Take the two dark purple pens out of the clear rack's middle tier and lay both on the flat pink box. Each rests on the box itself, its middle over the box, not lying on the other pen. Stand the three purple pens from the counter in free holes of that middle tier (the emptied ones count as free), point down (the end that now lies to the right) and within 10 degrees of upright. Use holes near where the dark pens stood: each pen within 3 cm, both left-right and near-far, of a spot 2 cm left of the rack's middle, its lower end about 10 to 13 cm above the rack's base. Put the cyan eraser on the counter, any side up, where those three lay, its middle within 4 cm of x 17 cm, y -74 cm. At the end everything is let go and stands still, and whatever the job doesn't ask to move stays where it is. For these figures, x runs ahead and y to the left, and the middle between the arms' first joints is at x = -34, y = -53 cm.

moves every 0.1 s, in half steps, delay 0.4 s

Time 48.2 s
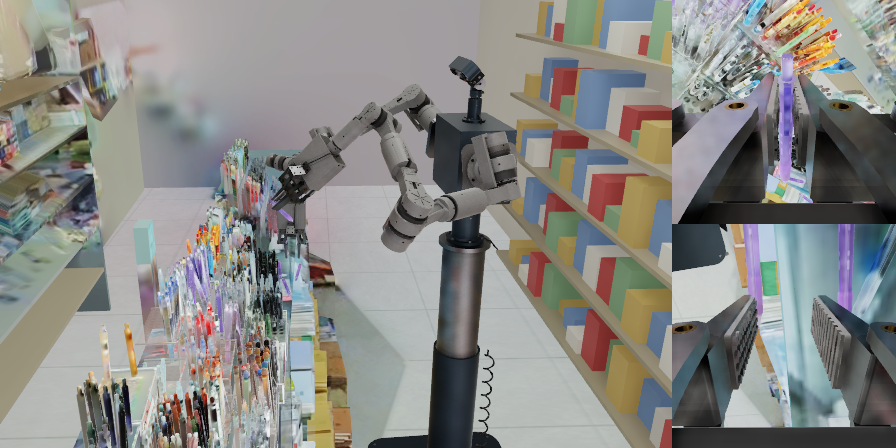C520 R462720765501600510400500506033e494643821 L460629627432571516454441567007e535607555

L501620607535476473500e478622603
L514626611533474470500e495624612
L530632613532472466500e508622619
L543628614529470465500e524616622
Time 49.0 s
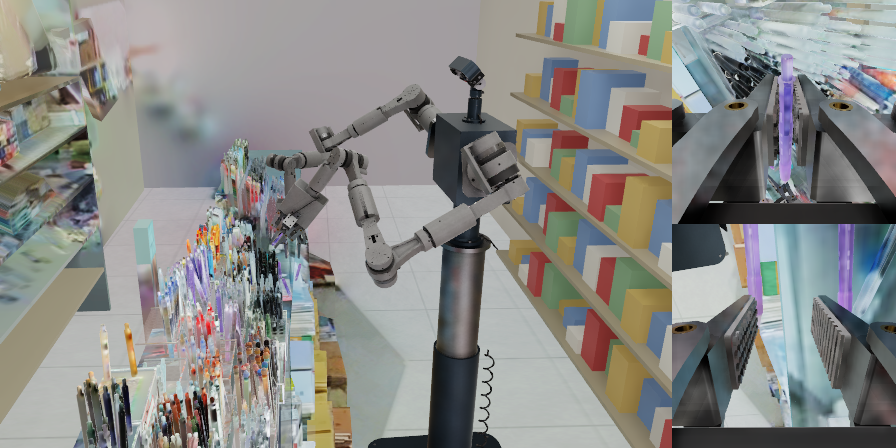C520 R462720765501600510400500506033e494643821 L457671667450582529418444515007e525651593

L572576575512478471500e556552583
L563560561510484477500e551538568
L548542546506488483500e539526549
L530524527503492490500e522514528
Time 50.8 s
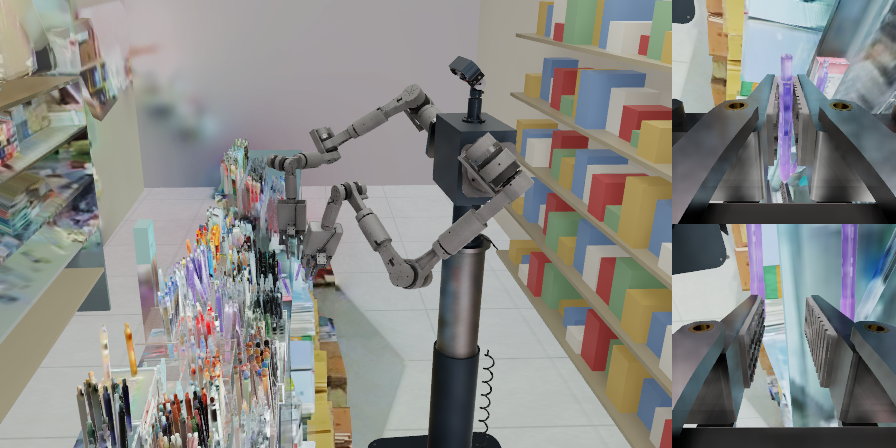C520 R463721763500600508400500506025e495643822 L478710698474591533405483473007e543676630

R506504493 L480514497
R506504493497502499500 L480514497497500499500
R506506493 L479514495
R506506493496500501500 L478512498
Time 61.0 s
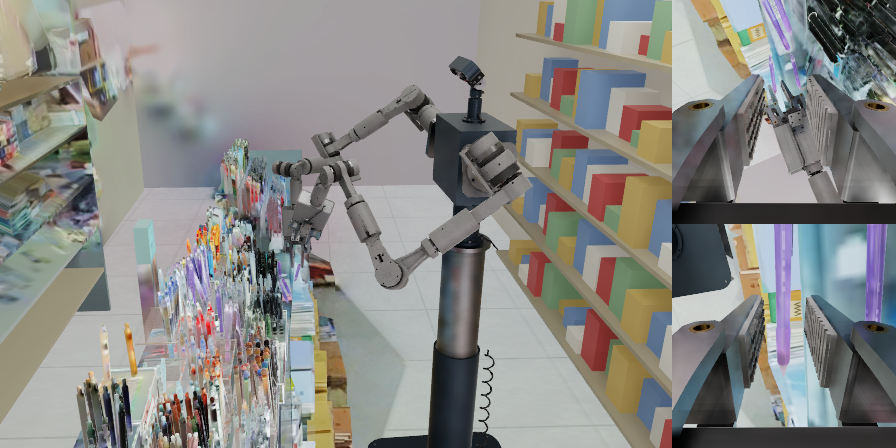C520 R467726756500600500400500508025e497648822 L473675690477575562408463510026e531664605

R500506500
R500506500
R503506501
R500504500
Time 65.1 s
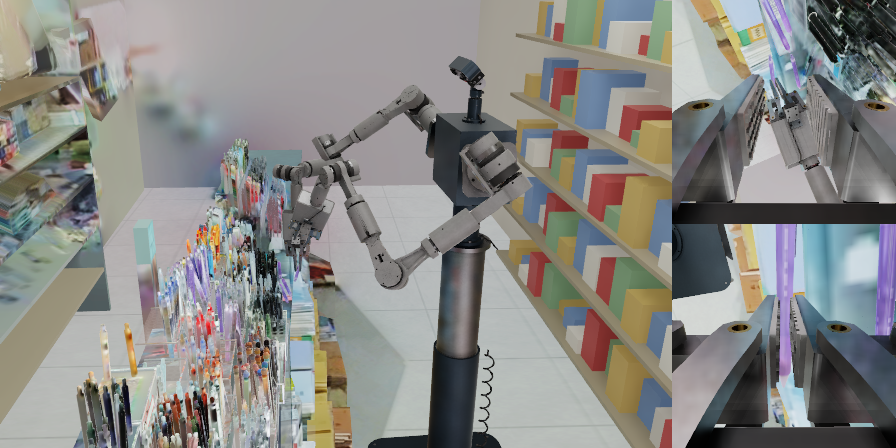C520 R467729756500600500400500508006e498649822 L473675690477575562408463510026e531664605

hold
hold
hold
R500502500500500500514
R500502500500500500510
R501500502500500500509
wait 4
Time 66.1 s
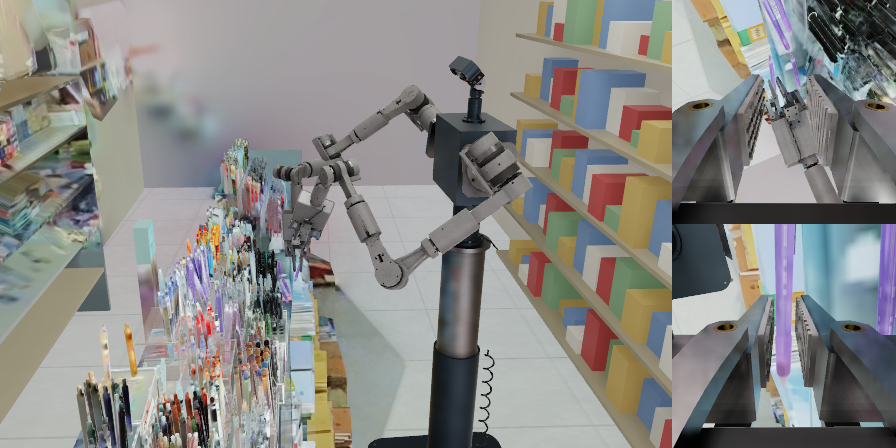C520 R467729756500600500400500508014e498649822 L473675690477575562408463510026e531664605

R500502500
R500504500
R500504500
R500506500
R500506500
R500504500
R500504500
R500504500
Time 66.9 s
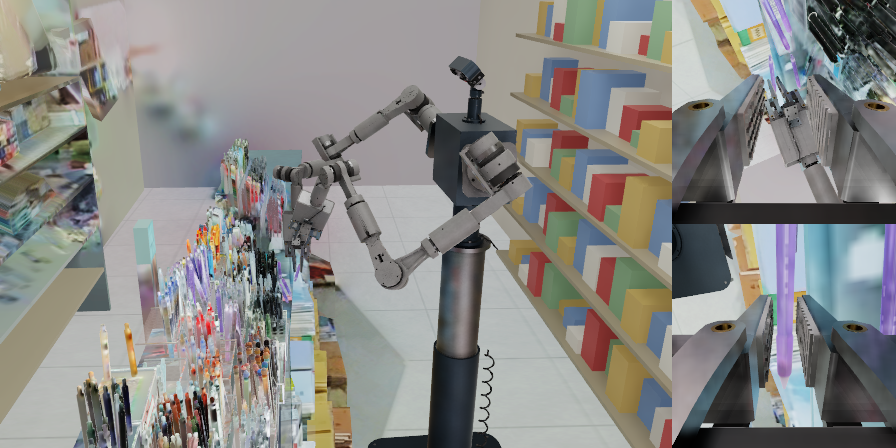C520 R467730756500600500400500508014e498650822 L473675690477575562408463510026e531664605

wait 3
R500502500500500500486
R500502500500500500486
R500502500500500500494
R500500500
R500500500500500500494
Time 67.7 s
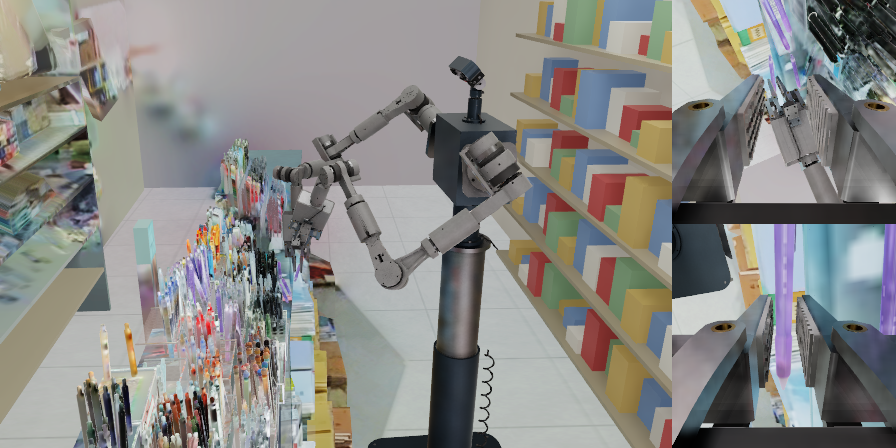C520 R467730756499600500400499508011e498650822 L473675690477575562408463510026e531664605

R492490497499498503494
R496494500501500502494
hold
hold
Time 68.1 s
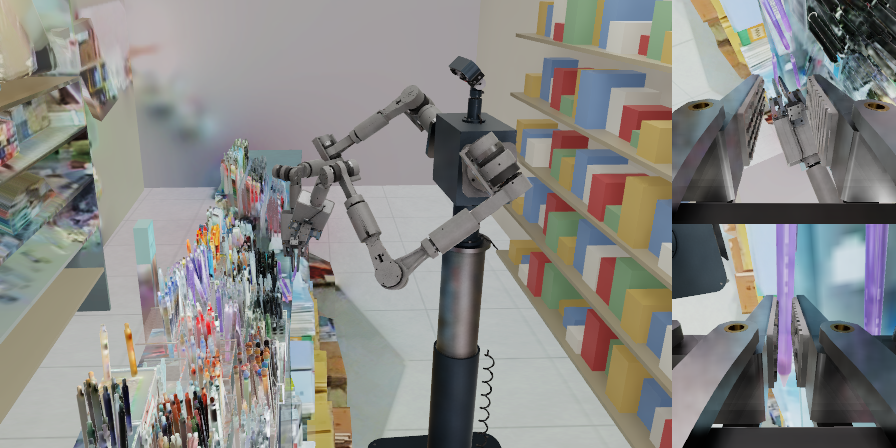C520 R465729756498600499400498507008e498650822 L473675690477575562408463510026e531664605

hold
R499478498
R499456496
R501444470498500507494
R506438444501502513493
R511430425502502516494
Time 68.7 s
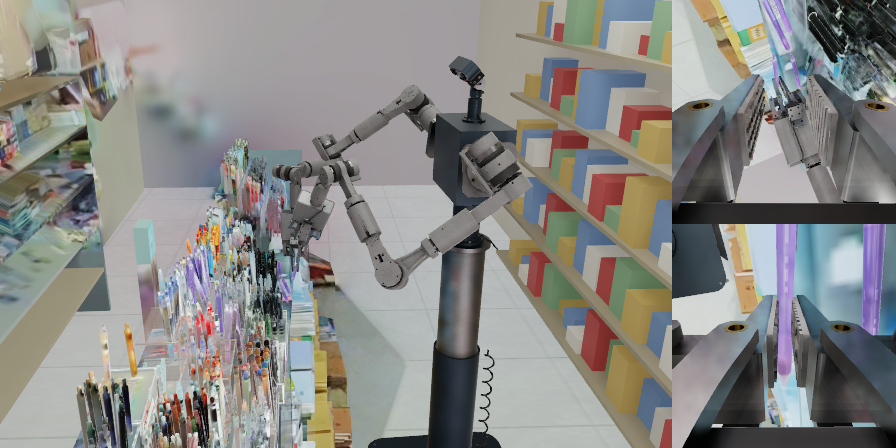C520 R465728756498600500400498507008e498649821 L473675690477575562408463510026e531664605

R515426412501500519493
R514426411501500519493
R514426411501500519493
R514426411501500519493
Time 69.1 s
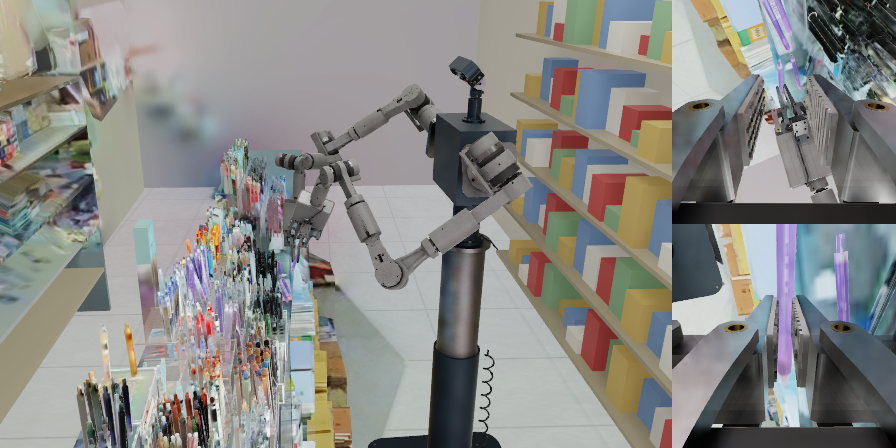C520 R466716748492600501401492509008e495645816 L473675690477575562408463510026e531664605

R517426412501502519493
R516426414501502519493
R516428414501500519493
R512446433501500514493
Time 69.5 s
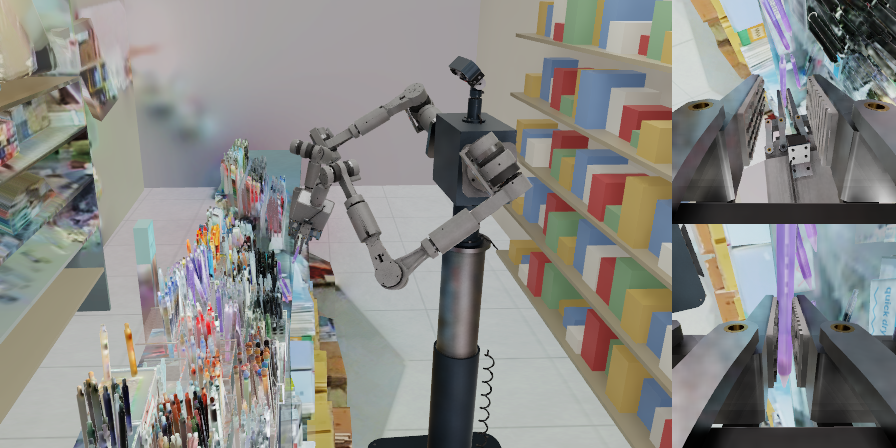C520 R468701730478598502403478510008e494638799 L473675690477575562408463510026e531664605

R511460451502500510493
R506480476
R502494493
hold
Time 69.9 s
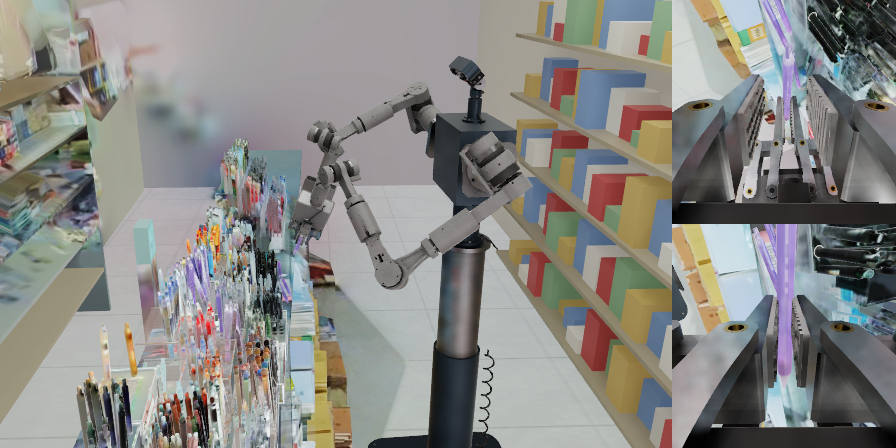C520 R471686713466594503407465511008e497629781 L473675690477575562408463510026e531664605

hold
hold
R506488493
R514474486
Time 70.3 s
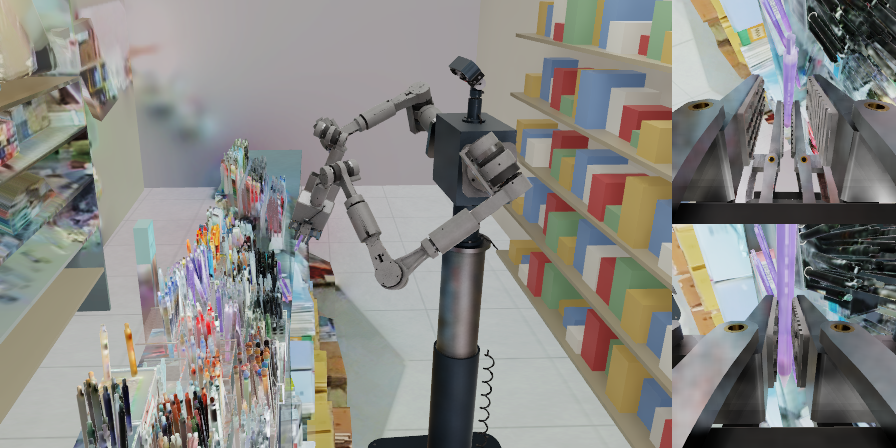C520 R472683709462592504408462510008e499625775 L473675690477575562408463510026e531664605

R517468483
R515468483
R511472485
R510474487e497468493
R506484493e495474498
R498494501
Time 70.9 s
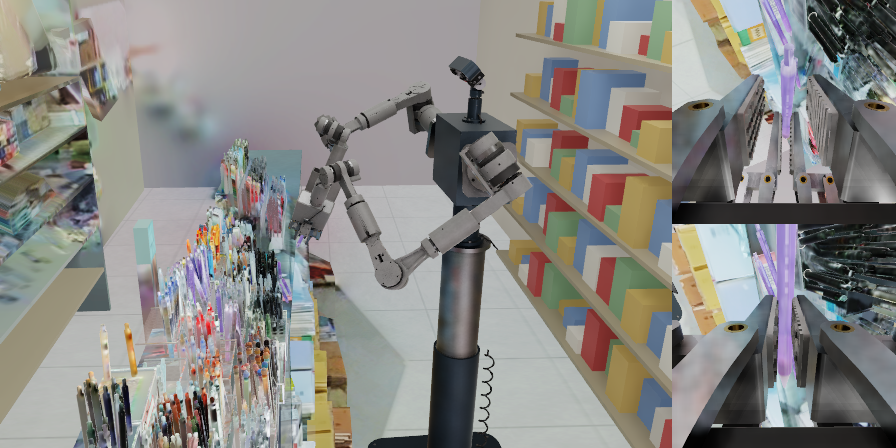C520 R474678707462592505408462511008e499623772 L473675690477575562408463510026e531664605

hold
hold
hold
hold
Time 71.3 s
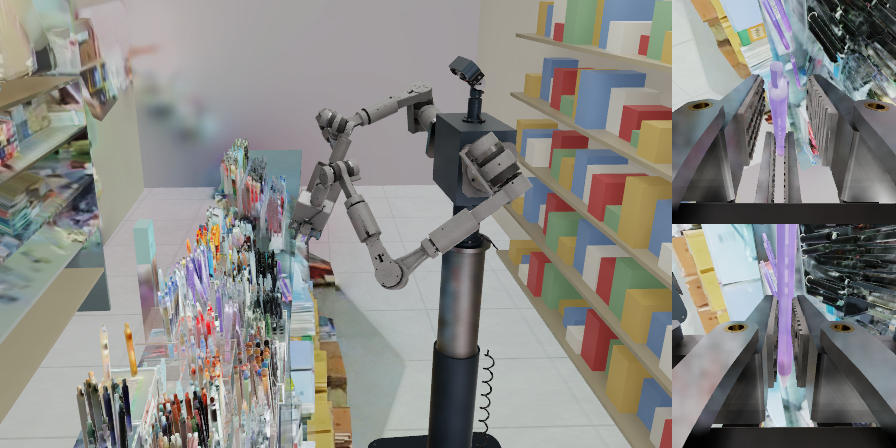C520 R477674704463593504408462510008e500618770 L473675690477575562408463510026e531664605

L500500500500500500481
L500500500500500500481
L500500500500500500488
hold
hold
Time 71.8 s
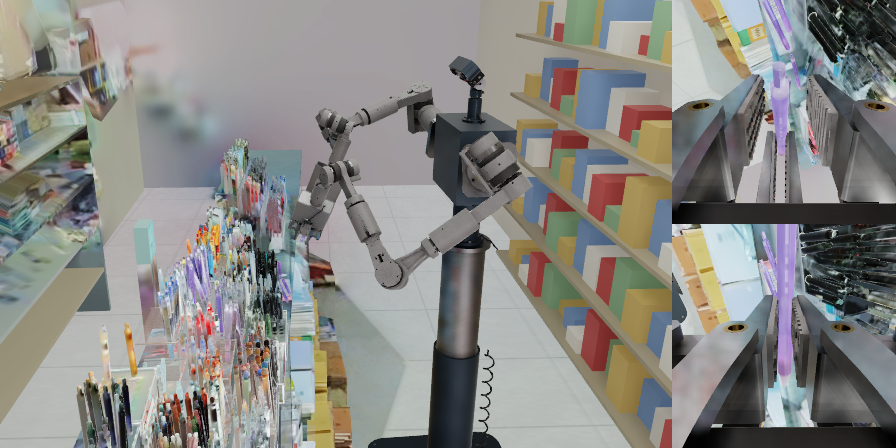C520 R477674705463593505408462510008e500618770 L473675690477575562408463510022e531664605

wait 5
R500500500500500500518
R500498500500500500518
R500500500499500498516
R500500500500500500505
hold
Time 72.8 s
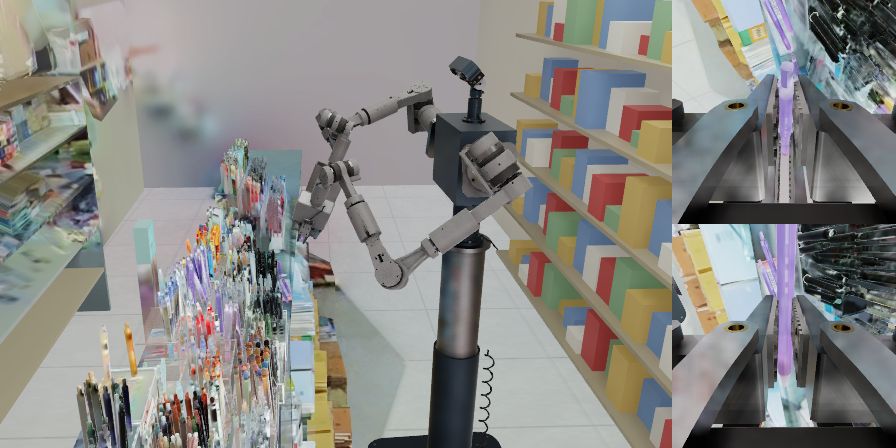C520 R476674705462592505408462511008e500618770 L474675690477575562408463511008e531664605

hold
hold
R506484500500500500511
R511466500500500500511
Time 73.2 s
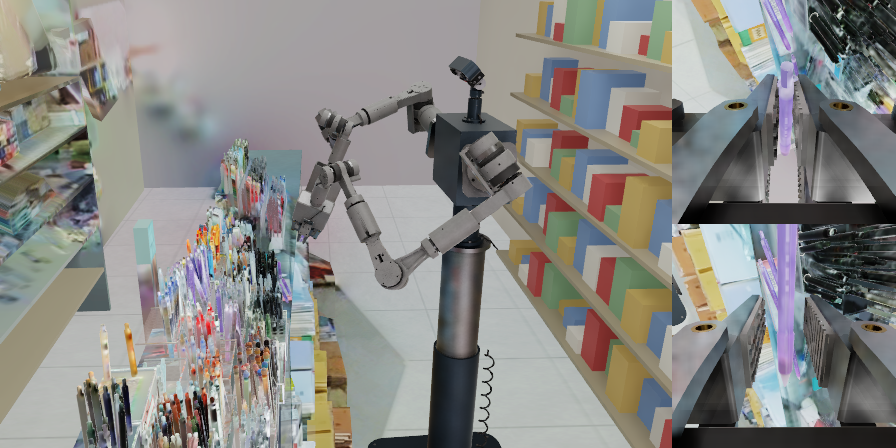C520 R476674705462593505408462511024e499618770 L473675690477575562408463510008e531664605

R515454526500500500508
R518448551
R514450563
R512454564e472478548
R507464551e477480539
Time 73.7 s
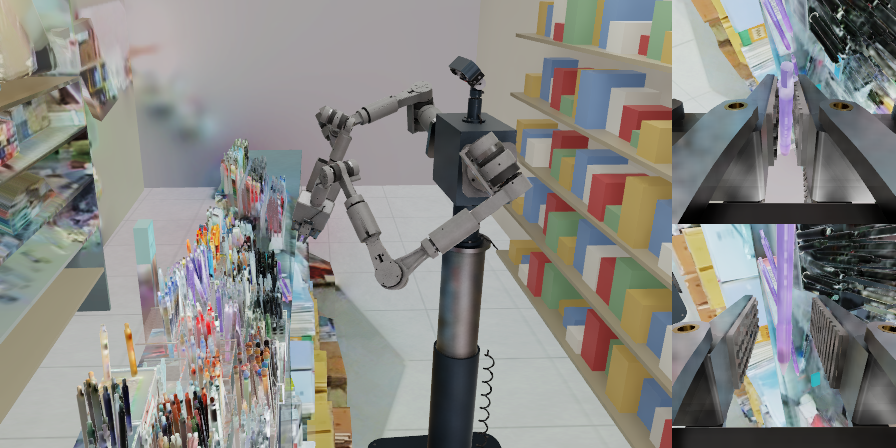C520 R478670706463593505408462510033e499616771 L473675690477575562408463510008e531664605

R502472538
R503488518
R500498504
hold
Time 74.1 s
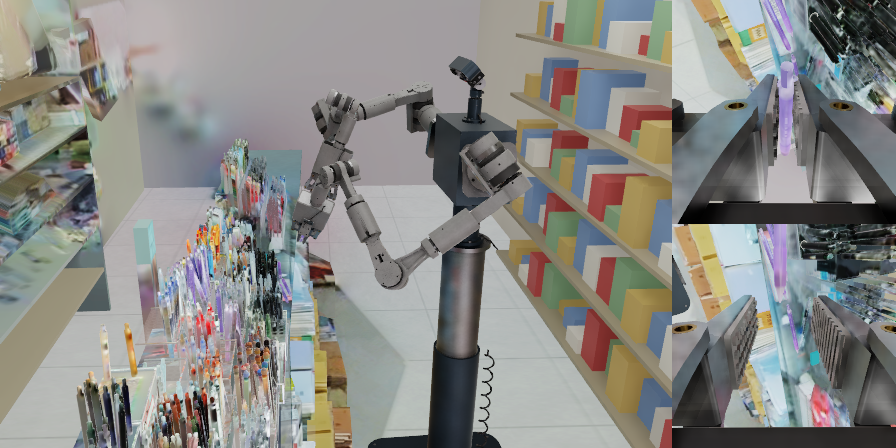C520 R481660718463593505408463511033e494613777 L473675690477575562408463510008e531664605

hold
L499498496498502505500e500498494
L487492484491506514500e491484478
L473484465482514524500e479462459
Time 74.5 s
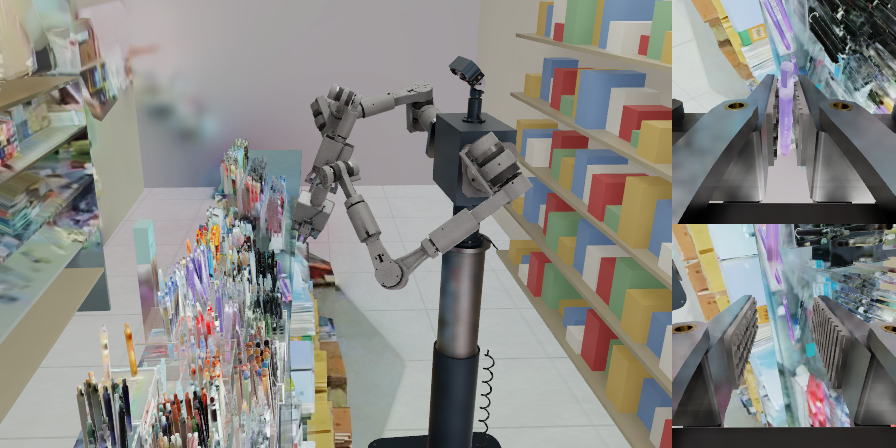C520 R482657722462592505408462510033e493611780 L473675690477575562408463510008e531664605

L460474447475520534500e471442438
L451468429467526541500e471424421
L445466410457530545500e475406409
L442462392451532545500e483390401
L443460372447532545500e498380396
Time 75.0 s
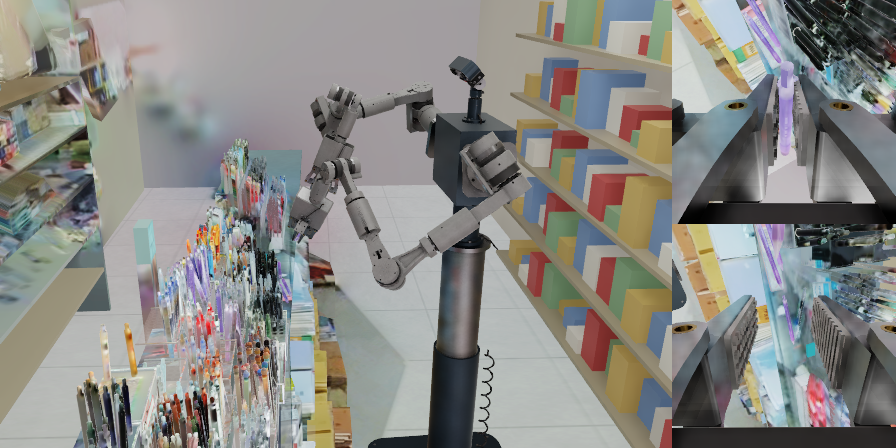C520 R482657722462592505408462510033e493611780 L469672685471577557414453521008e528658598

L447462353441532541500e514374393
L456464339439530535500e531370398
L464462327442524527500e548374404
L476466318445520519500e564382412
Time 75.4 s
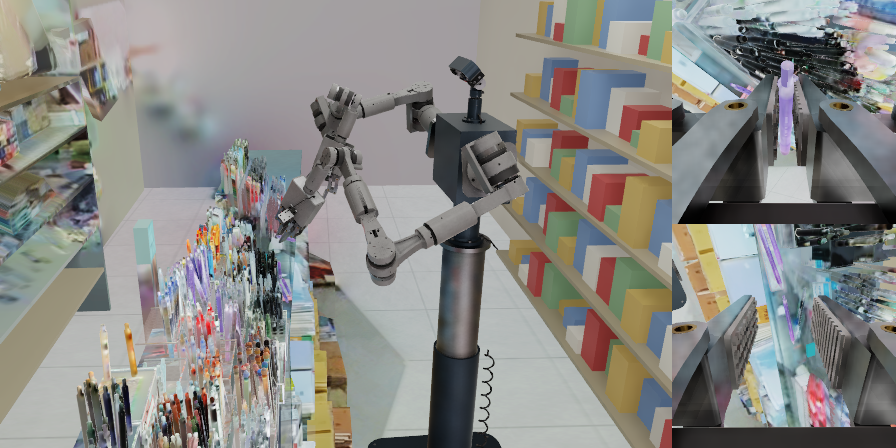C520 R482657722462592505408462510033e493611780 L458665665457581540442441556008e525638580

L486466318448518514500e576394421
L501470321454512509500e583408433
L512474339464508506500e585424443
L518478355470506501500e579440454
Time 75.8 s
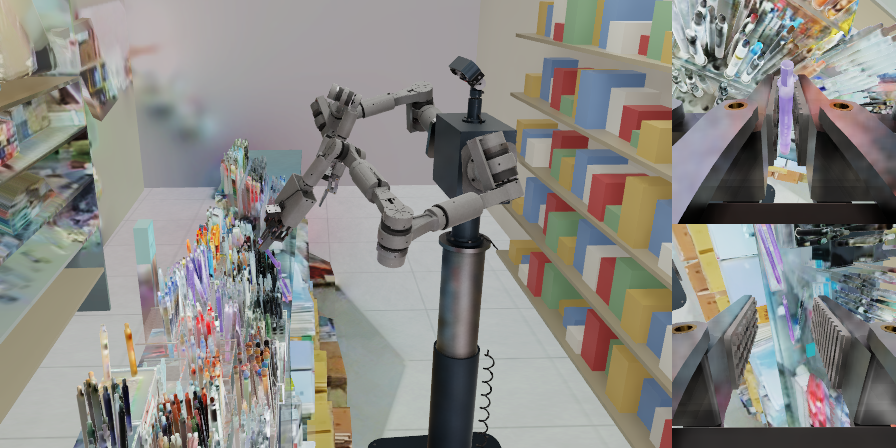C520 R482657722462592505408462510033e493611780 L450658632444581516471463588008e532613559

L521484384476504499500e567456467
L520488415485502500500e551470478
L513494450492500501500e533484485
L505498479e513494495
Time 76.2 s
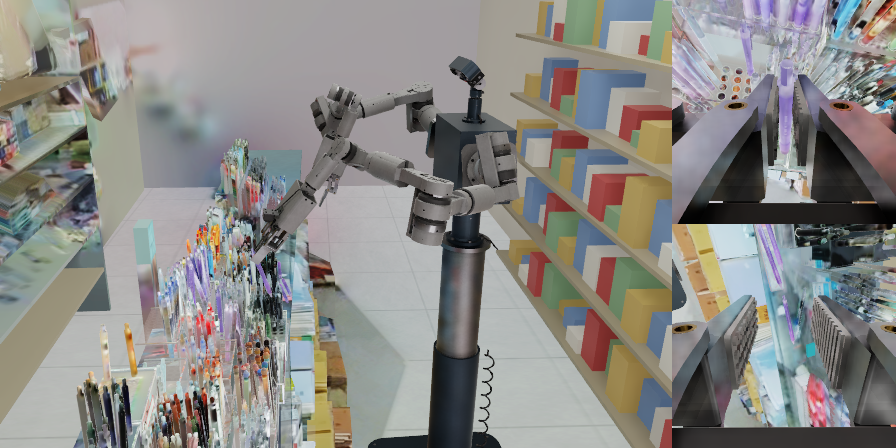C520 R482657722462592505408462510033e493611780 L451652598440580497482491598008e548595546

L500500496
hold
hold
hold
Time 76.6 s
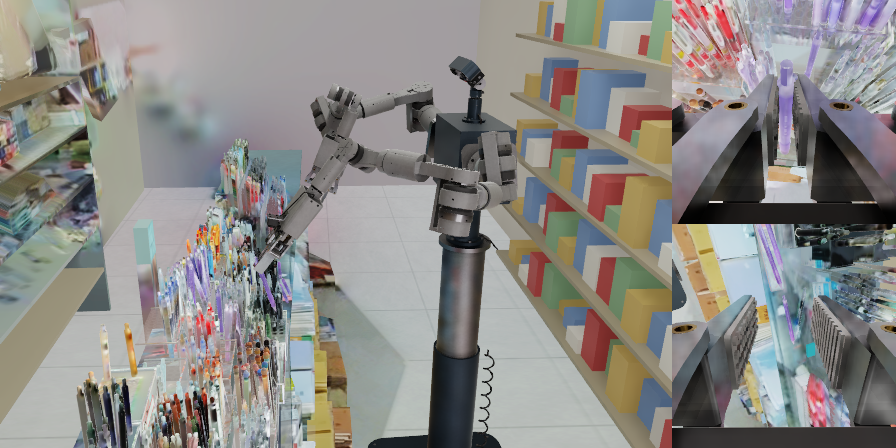C520 R482657722462592505408462510033e493611780 L455650582440580490484501599008e557589542

L492500497e500502500
L468502491499500509500e497510499
L440504485499498520500e497520499
L429514478501500523500e496526500
L425520480499502524500e497532499
L434526481495504521500e496534500
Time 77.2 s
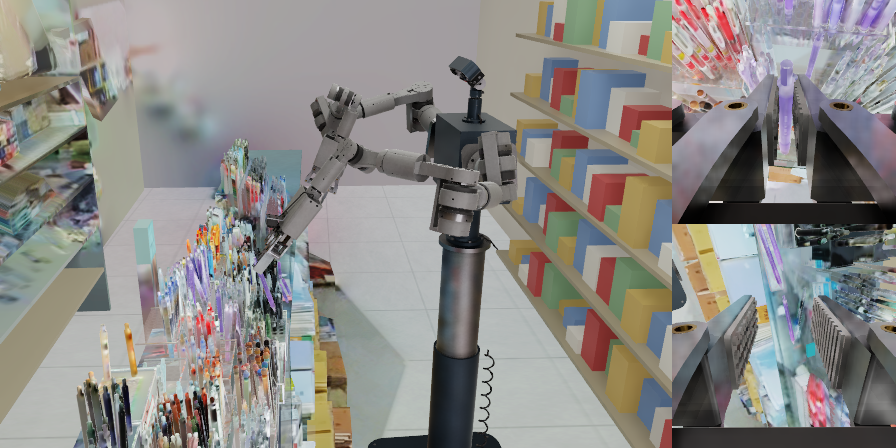C520 R482657722462592505408462510033e493611780 L453650582439578490484501599008e557590542

L450530492497508519500e499534498
L467528494497508514500e503528497
L483522496498504505500e502518499
L495512498e498508501
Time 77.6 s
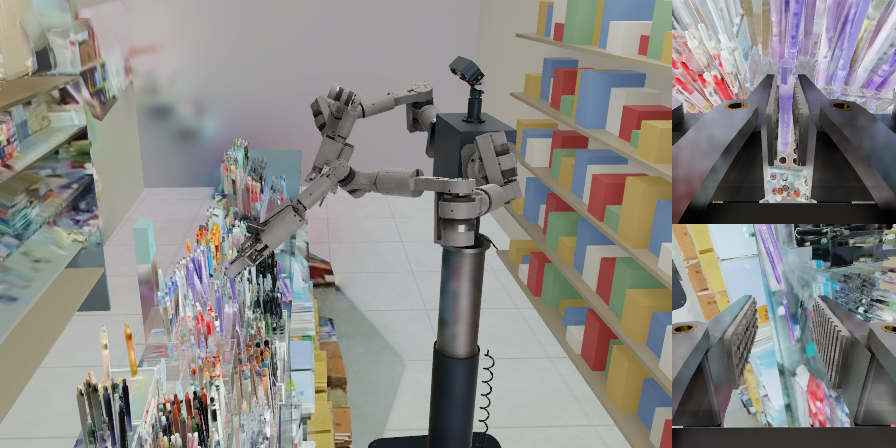C520 R482657722462592505408462510033e493611780 L437651578425566490485499599008e556595541

hold
hold
hold
hold
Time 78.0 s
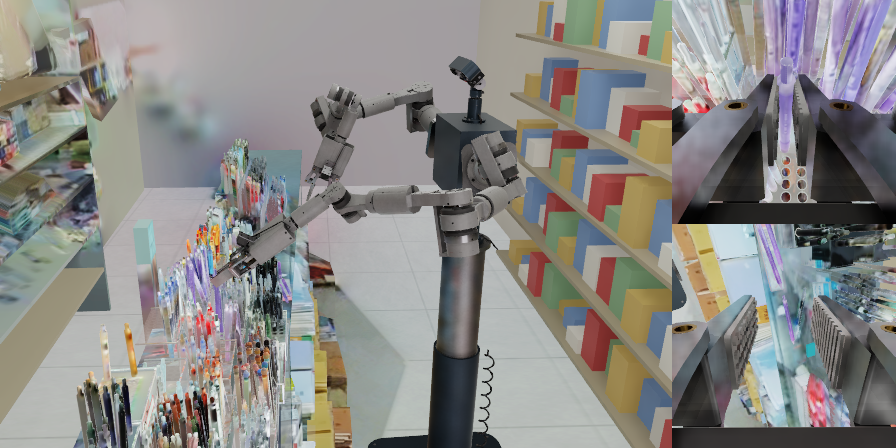C520 R482657722462592505408462510033e493611780 L431656577420559492489499599008e556599541

L501512502e500506500
L501534504e496514501
L501540504e496516501
L503524501e498508501
L500508500
hold
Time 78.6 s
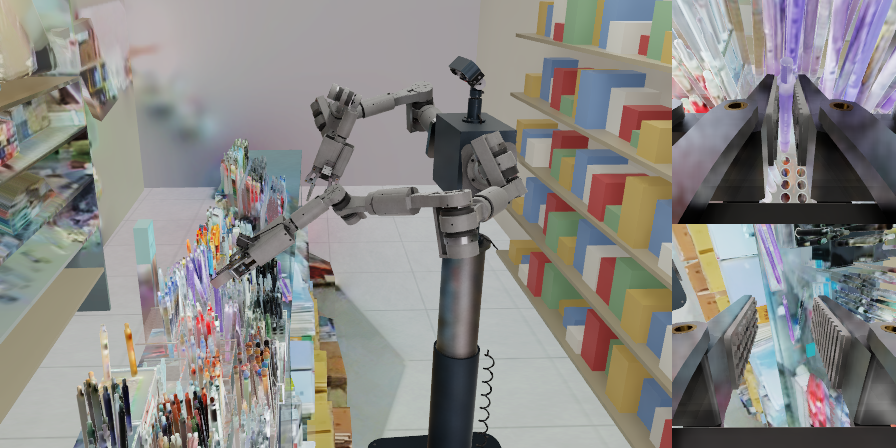C520 R482657722462592505408462510033e493611780 L430657578420559492489499599008e556600541

hold
hold
hold
R496506500499498498500e498504505
